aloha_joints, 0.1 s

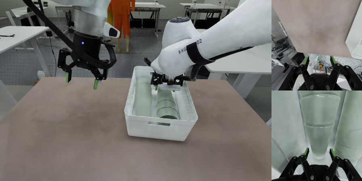R joints 30 13 -3 -118 -8 139 -140, 564 -149 64, 18 -4 -98, 11 99 -2, 80. L joints -27 -6 -7 -114 7 91 -31, 384 183 223, -17 27 -95, -6 -96 -26, 81. Camera 16 11 494, 78 -2 -62, -1 -100 2
[-0.477, -0.112, -0.118, -1.988, 0.125, 1.586, -0.548, 0.97, 0.517, 0.232, -0.059, -2.052, -0.142, 2.423, -2.444, 0.96]

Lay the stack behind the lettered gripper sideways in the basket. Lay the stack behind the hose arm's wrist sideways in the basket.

[-0.477, -0.112, -0.118, -1.988, 0.125, 1.586, -0.548, 0.98, 0.516, 0.131, -0.045, -2.000, -0.119, 2.248, -2.464, 0.96]
